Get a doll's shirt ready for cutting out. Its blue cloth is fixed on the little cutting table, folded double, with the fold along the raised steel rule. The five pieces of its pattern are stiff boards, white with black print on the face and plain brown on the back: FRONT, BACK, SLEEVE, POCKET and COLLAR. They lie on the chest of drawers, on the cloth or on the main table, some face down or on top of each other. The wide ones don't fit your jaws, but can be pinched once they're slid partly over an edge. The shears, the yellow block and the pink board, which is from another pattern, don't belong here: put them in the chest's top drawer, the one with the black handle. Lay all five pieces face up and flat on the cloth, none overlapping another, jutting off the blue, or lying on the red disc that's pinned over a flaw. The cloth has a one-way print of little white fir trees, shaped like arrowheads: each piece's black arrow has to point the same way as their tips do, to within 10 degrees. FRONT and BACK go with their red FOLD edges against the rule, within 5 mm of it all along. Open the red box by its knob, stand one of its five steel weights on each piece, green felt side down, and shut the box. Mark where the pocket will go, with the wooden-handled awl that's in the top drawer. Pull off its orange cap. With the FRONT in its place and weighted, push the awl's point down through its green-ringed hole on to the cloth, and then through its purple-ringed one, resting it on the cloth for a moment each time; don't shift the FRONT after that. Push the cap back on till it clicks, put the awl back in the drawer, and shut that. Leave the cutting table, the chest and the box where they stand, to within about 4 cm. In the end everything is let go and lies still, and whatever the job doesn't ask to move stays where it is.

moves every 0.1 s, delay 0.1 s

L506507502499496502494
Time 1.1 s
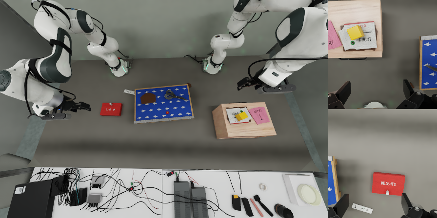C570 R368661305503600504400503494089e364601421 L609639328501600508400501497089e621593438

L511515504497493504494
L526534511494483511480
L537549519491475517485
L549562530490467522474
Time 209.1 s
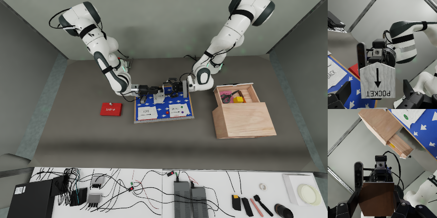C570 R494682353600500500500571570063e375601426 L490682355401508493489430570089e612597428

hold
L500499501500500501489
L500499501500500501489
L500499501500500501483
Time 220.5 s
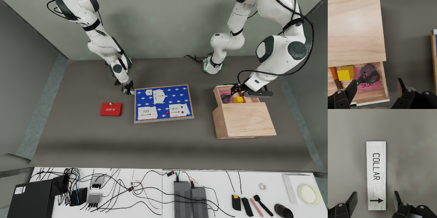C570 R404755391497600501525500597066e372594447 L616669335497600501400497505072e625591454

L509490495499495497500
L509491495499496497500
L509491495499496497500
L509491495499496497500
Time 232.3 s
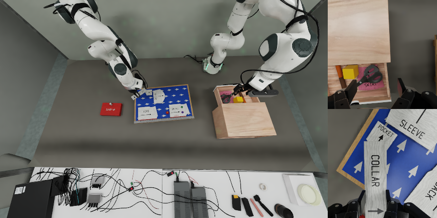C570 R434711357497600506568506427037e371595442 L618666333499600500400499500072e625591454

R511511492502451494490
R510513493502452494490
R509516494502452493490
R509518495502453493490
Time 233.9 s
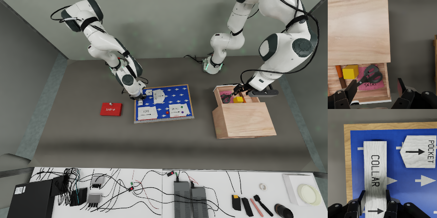C570 R438727353496600508600503508037e379599431 L618666333499600500400499500072e625591454

R500500504500499496490
R500498504500500497490
R500497503
R500496504
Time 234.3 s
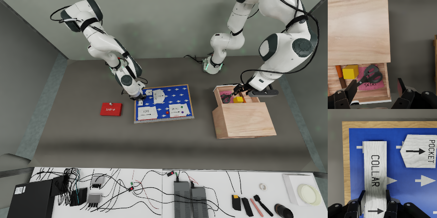C570 R438728353499600508600500509037e378599431 L618666333499600500400499500072e625591454

R500495503
R500496502
R500498501
hold
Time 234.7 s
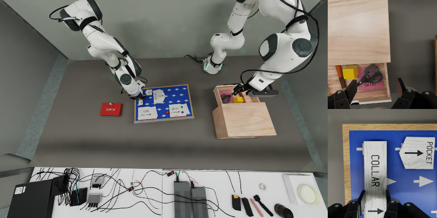C570 R438727353500600507600499509037e378599432 L618666333499600500400499500072e625591454

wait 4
R500504499
R500507499
R500510499
R501512499
R502512498
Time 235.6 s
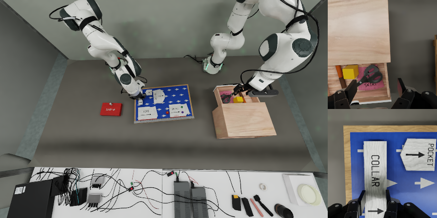C570 R438727354500600508600500509037e377599432 L618666333499600500400499500072e625591454

R502512497
R503510496
R503508496
R503506496500500500514
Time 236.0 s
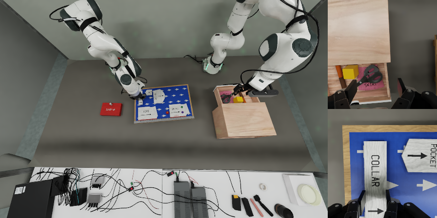C570 R437729355500600508600500509037e378599432 L618666333499600500400499500072e625591454

R503505496500500500514
R503505496500500500514
R503505496500500500507
R503496496
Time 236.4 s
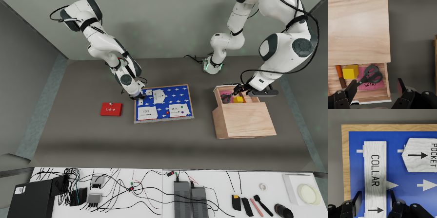C570 R437730354500600508600500509051e378599432 L618666333499600500400499500072e625591454

R502487497
R495469497500508501500
R486455499500517501500
R472461502500530502500
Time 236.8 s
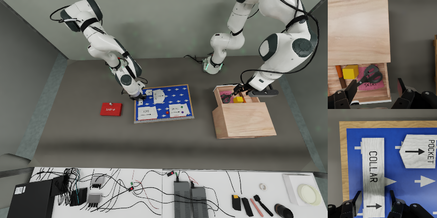C570 R438728353500600507600499506051e378599432 L618666333499600500400499500072e625591454

R462471504499538503500
R455485507498544503500
R452495510498546504500
R451499510498547503505
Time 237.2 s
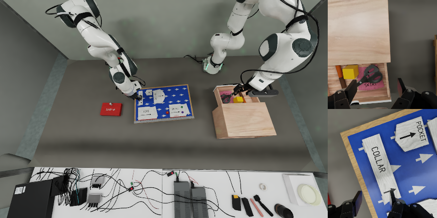C570 R430721351501600506595501470051e373597436 L618666333499600500400499500072e625591454

R452500508497547503505
R452499507496547503507
R452498507496547503500
R452497507496547503500
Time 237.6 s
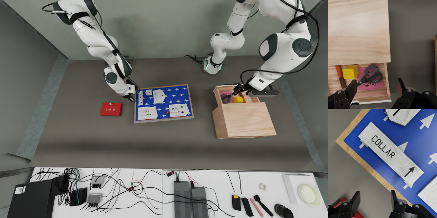C570 R418723351501600505570503429057e369595440 L618666333499600500400499500072e625591454

R452497507496547503500
R452497506495546503500
R452498506495546503500
R451498506495546503500
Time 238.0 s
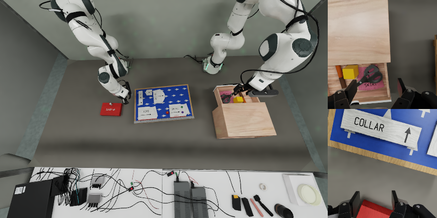C570 R406725351502600503529502404058e366594443 L618666333499600500400499500072e625591454

R451498507496546502500
R452498507496546502500
R452498506496546502500
R453498506496546502500
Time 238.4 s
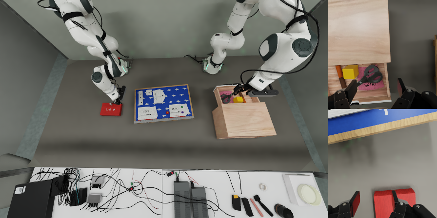C570 R394726351502600500482501402058e363593446 L618666333499600500400499500072e625591454

R454498506496546501500
R454497507496546501500
R454497507496546501500
R454497507496546500500
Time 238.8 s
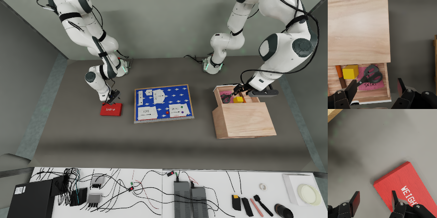C570 R382728351502600498439499421058e361593448 L618666333499600500400499500072e625591454

R455498507496546500500
R455498507496546500500
R456498507496546499500
R457507507496545499500
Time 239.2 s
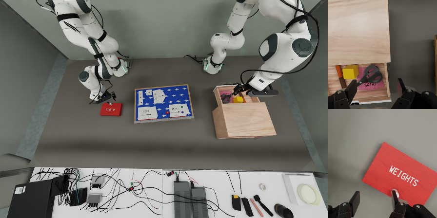C570 R369730351502600494409500458058e360593449 L618666333499600500400499500072e625591454

R459515508497543499500
R470527508498532500500
R480537507499521500500
R490536504500511501500
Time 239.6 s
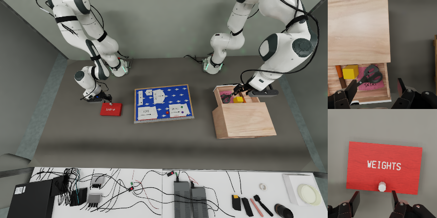C570 R358734352501600491400501497058e359593448 L618666333499600500400499500072e625591454

R496531503500506501500
R498520501500503501500
R499509500
hold
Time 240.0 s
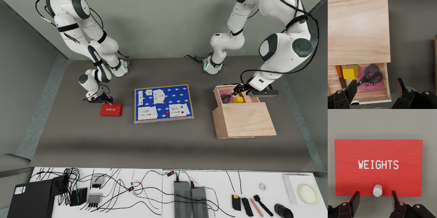C570 R357743353500600491400501502058e359594440 L618666333499600500400499500072e625591454

R500498500
R500497500
R500497500
R500497501
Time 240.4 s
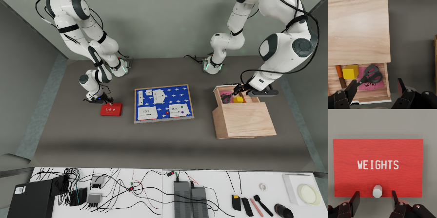C570 R357744353500600491400501503058e359595439 L618666333499600500400499500072e625591454

R500497501
R500497501
R500497501
R500497501
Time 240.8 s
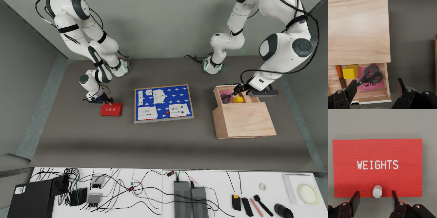C570 R357744353500600491400501504058e359595440 L618666333499600500400499500072e625591454

R500497501
R500498501
R500499502
R501500502
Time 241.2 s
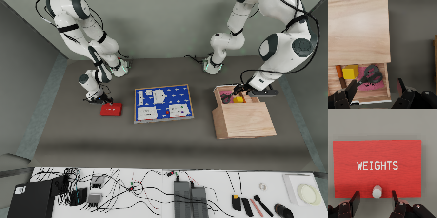C570 R357743352500599490400500504058e359595440 L618666333499600500400499500072e625591454

R501500503
R501501503
R501501503
R500500502
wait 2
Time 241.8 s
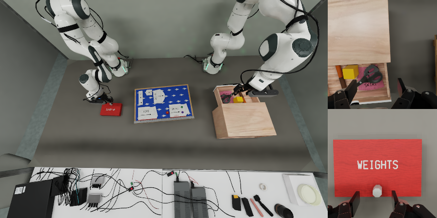C570 R357743353500600490400500504058e359595440 L618666333499600500400499500072e625591454

hold
R500503503
R499507505
R499511504
R499513502
R499514498
R499516496
